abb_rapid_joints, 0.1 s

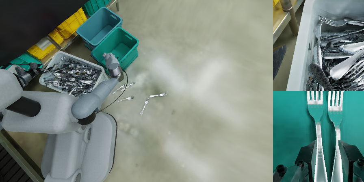R joints -2 71 -77 41 54 -30 -13, 630 -186 61, 33 5 -94, 78 -58 24, 29. L joints 105 -46 -57 -126 -45 36 7, 415 339 374, 78 -20 -60, -24 -97 1, 101. Camera -36 -482 1365, 25 1 -97, 5 -100 0
T_ROB_R: MoveAbsJ [-2.0,71.1,-77.0,40.8,54.4,-30.2,-13.1], vmax, fine, tool0;
T_ROB_R: g_MoveTo 29.3;
T_ROB_L: MoveAbsJ [104.9,-46.2,-56.9,-125.6,-45.4,36.3,7.2], vmax, fine, tool0;
T_ROB_L: g_MoveTo 101.4;

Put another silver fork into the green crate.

T_ROB_R: MoveAbsJ [0.0,61.4,-72.3,58.0,58.4,-33.0,-3.5], vmax, fine, tool0;
T_ROB_R: g_MoveTo 30.5;
